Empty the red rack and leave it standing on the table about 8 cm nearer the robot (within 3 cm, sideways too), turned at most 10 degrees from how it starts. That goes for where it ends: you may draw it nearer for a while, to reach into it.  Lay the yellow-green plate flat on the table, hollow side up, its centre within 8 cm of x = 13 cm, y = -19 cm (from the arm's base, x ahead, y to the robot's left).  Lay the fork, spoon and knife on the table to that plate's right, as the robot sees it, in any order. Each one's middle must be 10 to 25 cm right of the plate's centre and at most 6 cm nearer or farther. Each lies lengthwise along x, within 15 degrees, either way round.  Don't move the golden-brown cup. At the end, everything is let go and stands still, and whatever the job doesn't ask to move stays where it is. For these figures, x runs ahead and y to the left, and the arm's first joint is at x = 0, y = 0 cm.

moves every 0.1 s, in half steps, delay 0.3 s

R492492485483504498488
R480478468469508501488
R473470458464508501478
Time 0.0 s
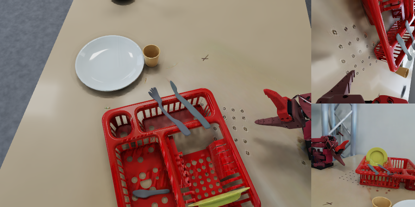C562 R559627306431571515568570479116

R473468458465510499484
R473468458466510497477
R472468458467512495484
R471468455468514493476
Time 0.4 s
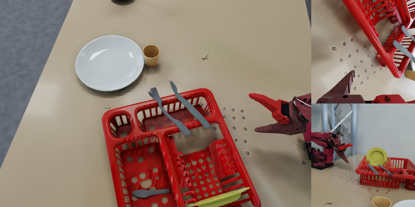C562 R556624300435576504569560459097

R471468453469514492483
R472468451470516488478
R472468451471518486486
R472466451473520487483
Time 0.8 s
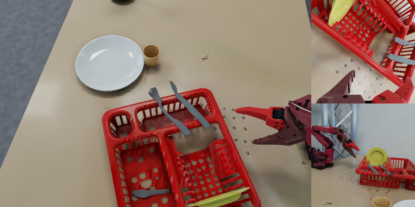C562 R551619291440579492566544439070

R472466451476522486489
R471466450476522486487
R471466449478524485492
R482476467487512494495
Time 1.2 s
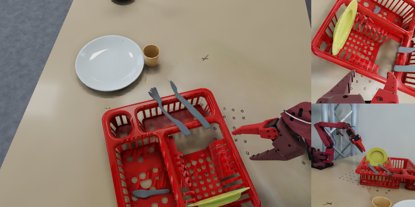C562 R546614281448584485558522422048

R483480472489510495495
R482480469488516492500
R481480466488516492500
R488486479493510497500
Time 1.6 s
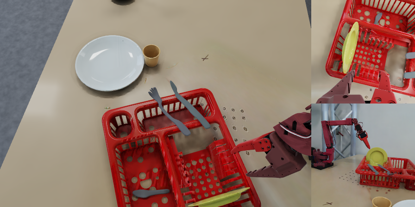C562 R541609274454587482548507412038

R491490482494506499500
R491492482493508497500
R491492482493508497500
R491492482495508497500
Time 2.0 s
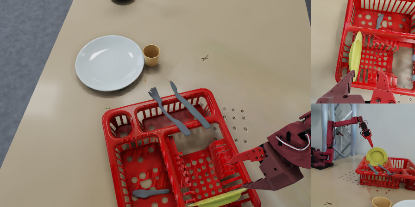C562 R538607269458589481539499408035

R493492483495506497500
R492492485494506499500
R492492485494508499500
R494492488
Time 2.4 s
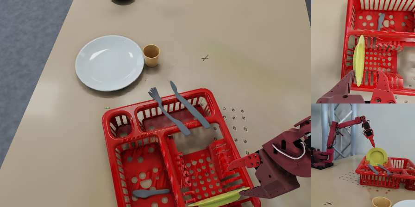C562 R537607266461590481533494406035

R497494492
R499492497
R501494498
R501494498
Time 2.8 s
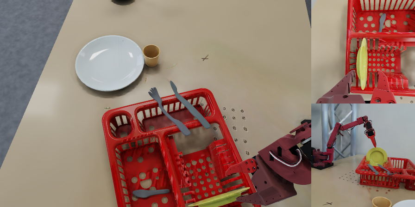C562 R535607264462591481529492404035

R501492498
R499494497
hold
hold
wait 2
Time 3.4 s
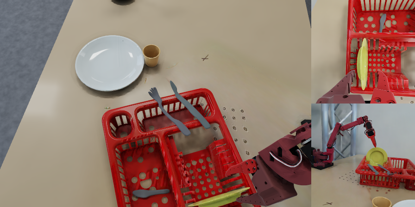C562 R535607263462590481529492405035

R501514503505498494500
R500528504508498488500
R501536503509498486500
R501536503509500486500
R501522503504500491465
